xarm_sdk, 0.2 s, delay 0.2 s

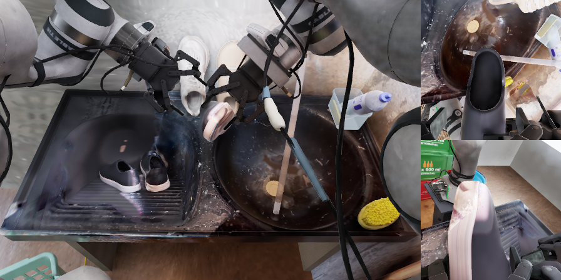R 423 -16 241, -47 70 -54, 60 70 38, 69. L 487 30 230, -29 -77 -57, 51 -63 59, 89. Camera -2 7 707, 61 -2 -79, -1 -100 2
right.set_servo_cartesian([423.1, -16.3, 241.1, 144.9, -48.6, 167.2])
right.set_gripper_position(659)
left.set_servo_cartesian([486.9, 30.3, 230.4, 134.1, 35.3, 8.4])
left.set_gripper_position(847)

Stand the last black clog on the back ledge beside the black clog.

right.set_servo_cartesian([423.2, -16.4, 241.1, 144.9, -48.6, 167.2])
right.set_gripper_position(274)
left.set_servo_cartesian([489.8, 29.4, 230.4, 134.0, 35.0, 8.3])
left.set_gripper_position(850)
